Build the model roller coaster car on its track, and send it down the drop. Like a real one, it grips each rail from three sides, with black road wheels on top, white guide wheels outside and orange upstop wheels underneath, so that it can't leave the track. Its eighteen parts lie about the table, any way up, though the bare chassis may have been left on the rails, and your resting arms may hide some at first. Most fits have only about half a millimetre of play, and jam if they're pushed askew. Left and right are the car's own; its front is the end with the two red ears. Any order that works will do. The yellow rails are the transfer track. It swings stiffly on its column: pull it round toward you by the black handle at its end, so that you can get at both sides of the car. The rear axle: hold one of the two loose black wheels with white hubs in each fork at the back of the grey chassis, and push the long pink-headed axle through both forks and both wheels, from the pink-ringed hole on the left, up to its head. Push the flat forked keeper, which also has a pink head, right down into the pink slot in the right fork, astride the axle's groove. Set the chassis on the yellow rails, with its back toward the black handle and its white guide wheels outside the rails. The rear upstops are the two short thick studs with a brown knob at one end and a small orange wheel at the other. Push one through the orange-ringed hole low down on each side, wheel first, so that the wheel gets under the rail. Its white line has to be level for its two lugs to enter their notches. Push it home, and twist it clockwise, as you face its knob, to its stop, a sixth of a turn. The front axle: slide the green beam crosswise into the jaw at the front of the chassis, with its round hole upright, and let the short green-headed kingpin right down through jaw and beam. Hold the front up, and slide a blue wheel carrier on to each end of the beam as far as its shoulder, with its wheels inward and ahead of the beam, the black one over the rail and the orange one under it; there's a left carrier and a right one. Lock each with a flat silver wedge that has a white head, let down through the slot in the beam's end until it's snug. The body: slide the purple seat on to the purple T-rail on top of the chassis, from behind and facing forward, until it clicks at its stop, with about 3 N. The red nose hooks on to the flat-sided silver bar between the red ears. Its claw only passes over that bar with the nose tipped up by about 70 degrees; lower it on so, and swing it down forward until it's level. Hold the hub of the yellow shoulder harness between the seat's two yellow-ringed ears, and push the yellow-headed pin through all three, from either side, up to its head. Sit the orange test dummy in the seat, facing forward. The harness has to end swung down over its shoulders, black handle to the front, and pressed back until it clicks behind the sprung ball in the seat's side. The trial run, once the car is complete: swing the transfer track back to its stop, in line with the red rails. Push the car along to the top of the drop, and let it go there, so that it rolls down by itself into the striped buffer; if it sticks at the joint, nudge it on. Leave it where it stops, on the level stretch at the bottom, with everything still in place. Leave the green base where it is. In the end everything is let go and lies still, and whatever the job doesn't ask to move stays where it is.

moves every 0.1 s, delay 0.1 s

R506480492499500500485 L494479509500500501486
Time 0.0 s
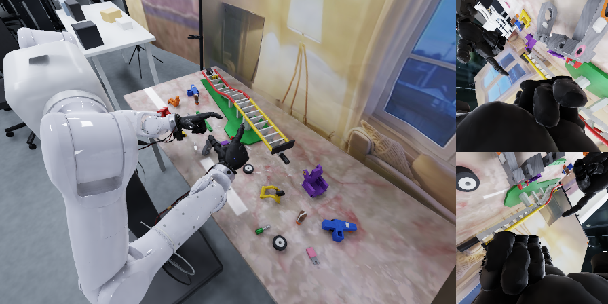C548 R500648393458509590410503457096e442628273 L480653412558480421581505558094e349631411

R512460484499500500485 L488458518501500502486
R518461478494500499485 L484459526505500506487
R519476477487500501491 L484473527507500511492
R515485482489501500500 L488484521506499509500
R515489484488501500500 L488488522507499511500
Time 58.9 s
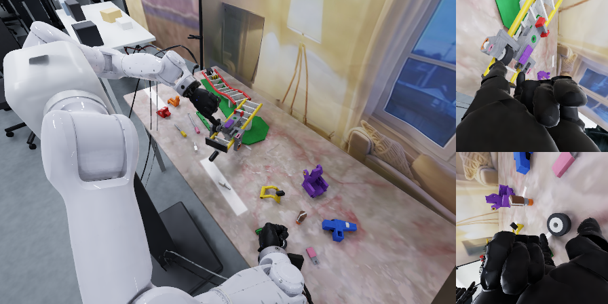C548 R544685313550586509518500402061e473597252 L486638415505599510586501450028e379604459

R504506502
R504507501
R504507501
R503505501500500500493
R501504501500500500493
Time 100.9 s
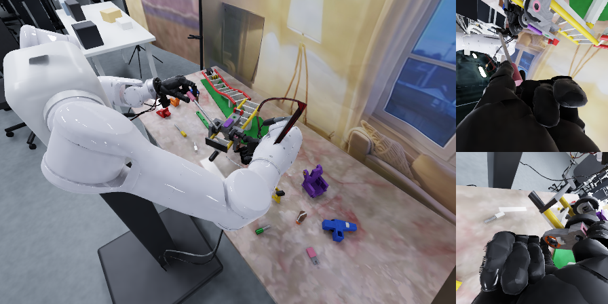C548 R507660396414500550500400500072e505602305 L464620424560505420576466556015e332609432

R497501496 L480522501491493502490
R497501495 L476523502489491500490
R497501496 L481523501491493501490
R497501496 L481523500491493501490
R497501495 L476524501489491500490
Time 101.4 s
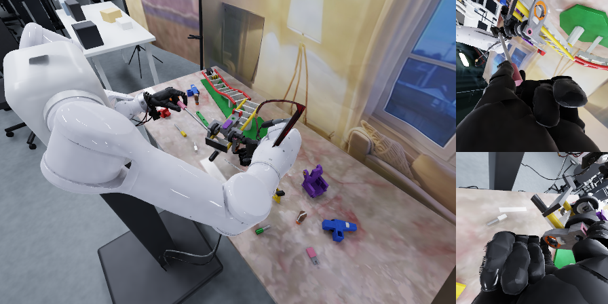C548 R505660394414500550500400500072e505602302 L455630425570492429568477570015e325607423

R497501496 L480523500491493502490
R497501496 L480522500491493501490
R497501495 L479521501490492500490
R497501496 L480523499490494501490
R498500497 L484518500492495501490
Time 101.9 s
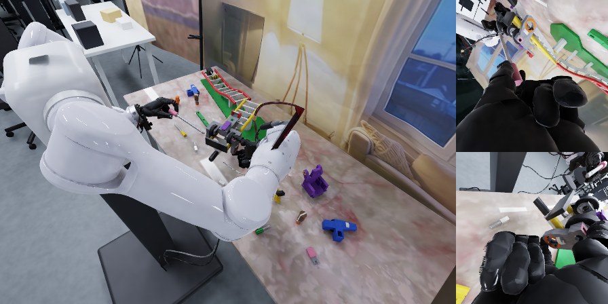C548 R504660392414500550500400500072e505602300 L443641425579480442557490581015e321606414

R498500497 L486515500494495501490e497500484
R498501497 L488513499495496500490e497501485
R498501498 L490510501496496500490
R499501498 L492509501496497501490
R499501498 L493508500496498500490
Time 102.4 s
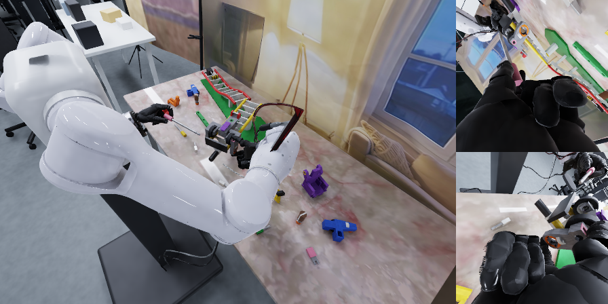C548 R504660391414500550500400500072e505602298 L439646426583476449552496585015e320606409

R499501498 L494507500497498500490
L495506500498498501490
R498501497 L497503499
R497501495 L498502500
R497501496
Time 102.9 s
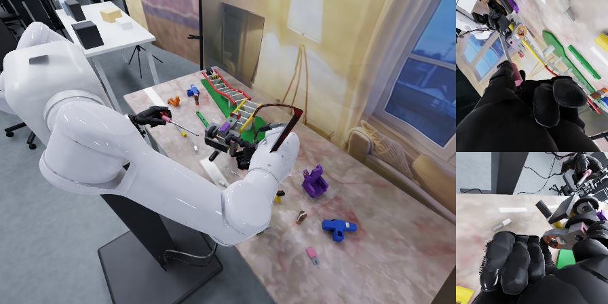C548 R503660390414500550500400500072e504602297 L436648426584475452550500587015e320606408

R499501498
hold
hold
hold
R500501500 L503503504499499499490
R500501501499499500500 L506505508498499498490
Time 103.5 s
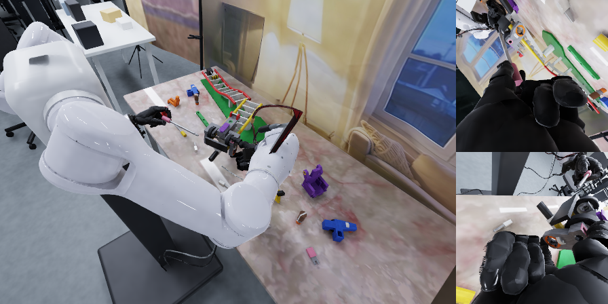C548 R503660389414500550500400500072e504602297 L436648426584475452549500587015e320606407

R501501501498498499500 L508505509
L508505509498500498490
R501500501 L507504509498499498490
R501501501498500500500 L506504507
L505503506499500499490
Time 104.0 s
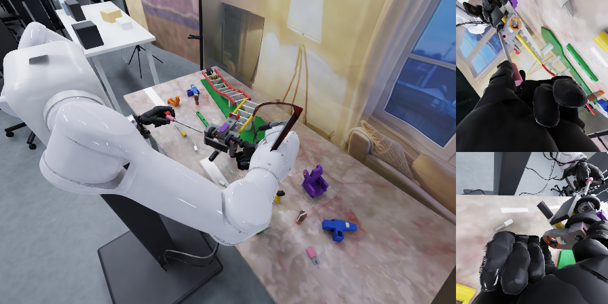C548 R503660390413502549499400502072e505602298 L439650431584471455548501588015e323611408

L505503505499500498490
L505503505
L505503505499500499490
L504502504
L502502501
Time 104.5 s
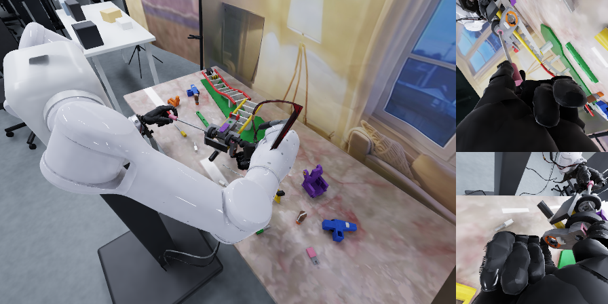C548 R503660390413502549499400503072e505602299 L442652434584468456547502588015e325613408

hold
hold
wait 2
L502500499
R501499500 L503499498
L502499499
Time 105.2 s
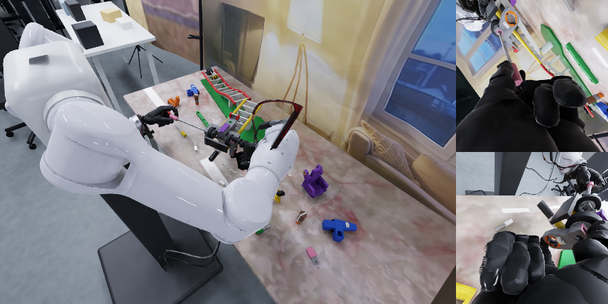C548 R503660390413502549499400503072e505602299 L442652433584468455548502588015e326614408

hold
L502499499
L503499499
L504499498
L503500498
L503500498
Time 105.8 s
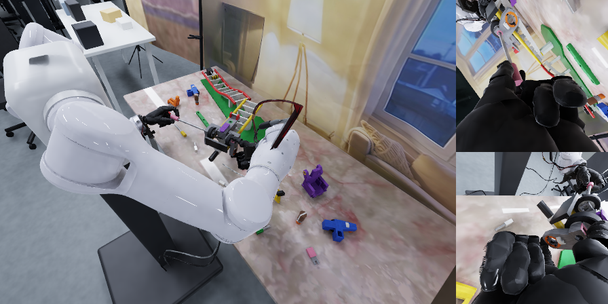C548 R503660390413502549499400503072e505602299 L443652433584468455548502588015e326614408

L503500498
L504500498
L504500497
L503500497
L503500498
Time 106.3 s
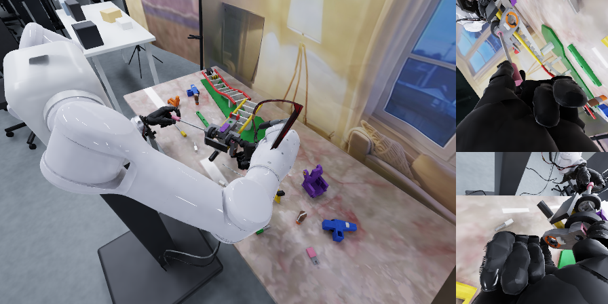C548 R503660390413502549499400503072e505602299 L445652432584468456547502588015e327615408

L502500498
hold
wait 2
L502500498
L504500498
L504500498
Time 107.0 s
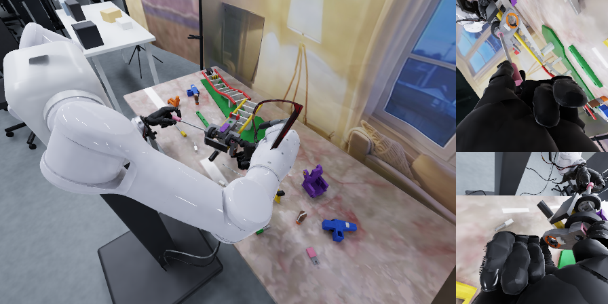C548 R503660390413502549499400503072e505602299 L446652432584468455548502588015e328616407

L504500498
L504500498
L504500498
L504500498
L505500498
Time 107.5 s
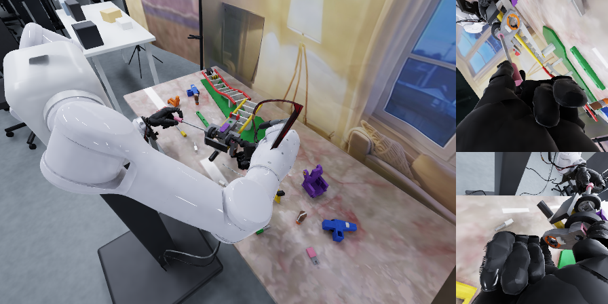C548 R503660390413502549499400503072e505602299 L448652430584468455548502588015e329617407

L505500498
L504500498
L504500498
L504500498
L503500499
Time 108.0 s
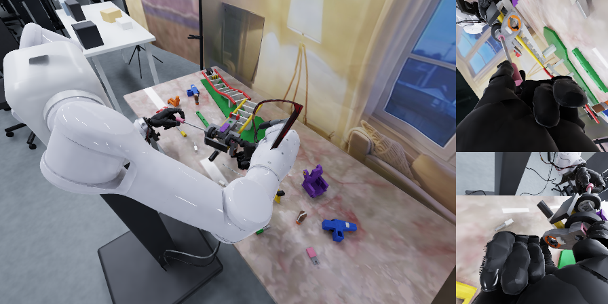C548 R503660390413502549499400503072e505602299 L450652429584468455548502588015e330618406

hold
hold
hold
L502500499
L505500497
L506500496
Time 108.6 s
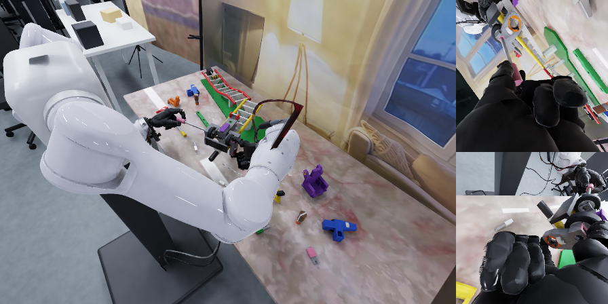C548 R503660390413502549499400503072e505602299 L451652429584468455548502588015e330619406

L506500497
L505500497
L505500497
L509501495
L512501493
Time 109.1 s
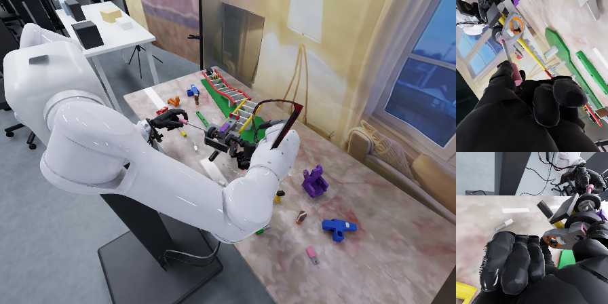C548 R503660390413502549499400503072e505602299 L454652427584468455548502588015e332621405

L513500492
L513500492
L514500493
L514500493
L511500494
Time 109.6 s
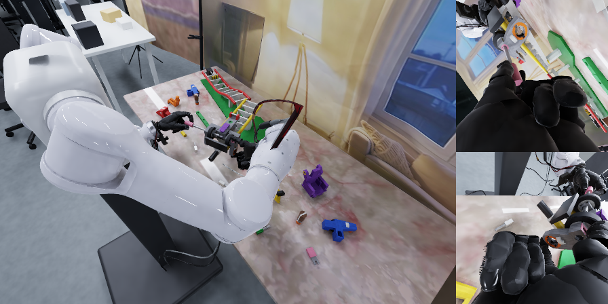C548 R503660390413502549499400503072e505602299 L461652423584468455548502588015e336624402

L508500495
L506501497
L506501497
L506501497
L505500497
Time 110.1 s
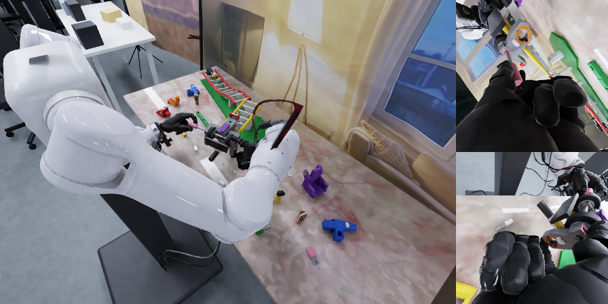C548 R503660390413502549499400503072e505602299 L465652421583468455548502588015e339626401

L505500497
L505501498
L505501498
L504500498
L503500498
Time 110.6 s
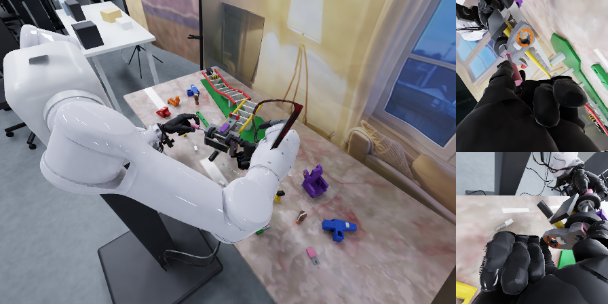C548 R503660390413502549499400503072e505602299 L467652419583468455548502588015e341627400

L501501499
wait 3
L501500499
L503500498
L505500498
L505501498
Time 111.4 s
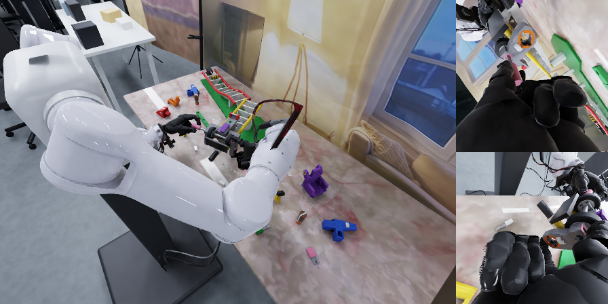C548 R503660390413502549499400503072e505602299 L469652418584468455548502588015e342628400

L505500498
L504500498
L506500496
L508500496
L506500497
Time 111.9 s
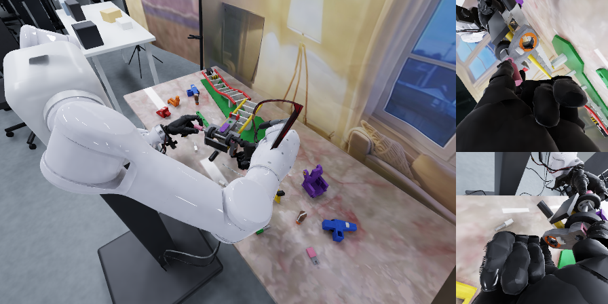C548 R503660390413502549499400503072e505602299 L471652417584468455548502588015e344629399

L505500497
L506500497
L506500497
L505500497
L505500498
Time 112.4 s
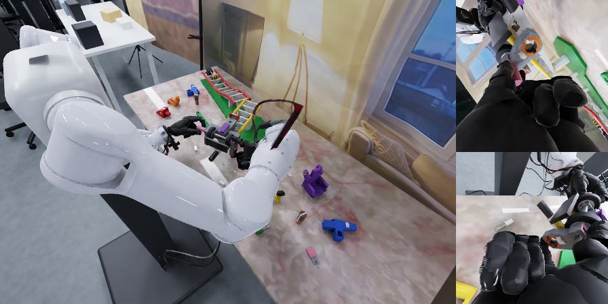C548 R503660390413502549499400503072e505602299 L474652415584468455548502588015e346630398

L503501499
L502500499
L501500498
L501500498
L501500498
L501500498
L501500498
L501500498
L501500498
L501500498
L501500498
L501500498
L501500498
L501500498500501500515
L501500498500501500515
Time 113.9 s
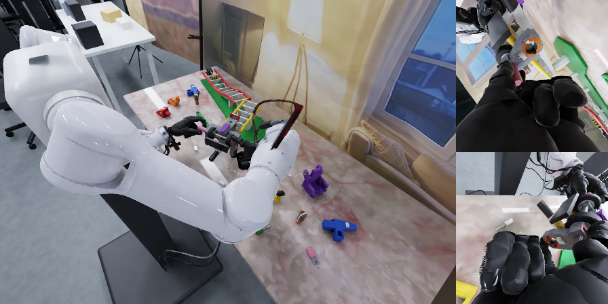C548 R504660390413502549499400503072e505601299 L474652416584468456547502588015e347631398

L501500498500501500509
hold
hold
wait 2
L494495504500500500505
L488491507500500500505
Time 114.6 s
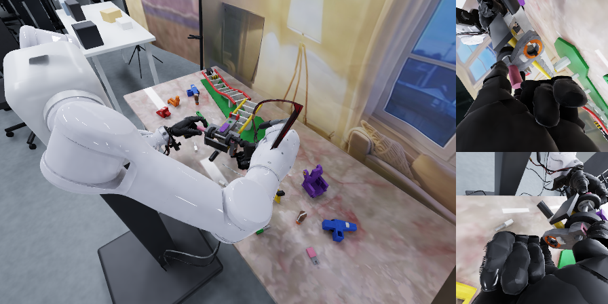C548 R503660390413502549499400503072e505602299 L474652415583468455548502588026e346630398

L480485511501499500506
L476481513
L484488509
L494496503
hold
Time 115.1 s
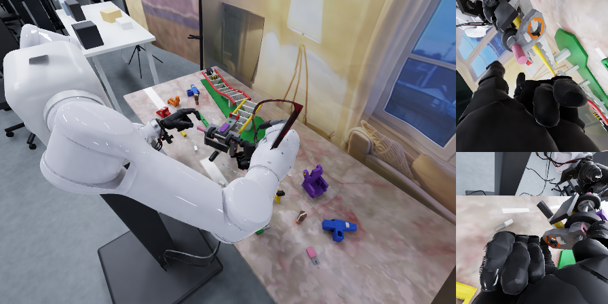C548 R503660390413502549499400503072e505602299 L467646419583468455548501588032e339626400

hold
hold
R503500505499500500500
R505500509498500501500
R507499512497500501500
R507499512497500501500
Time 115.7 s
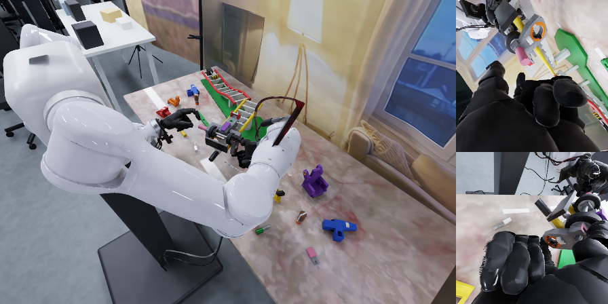C548 R505660392413502549500400505072e506601302 L467645419583468455548501588032e338626400

R504499507
R503500506498500501500
R504500507
R505499508
R502499504
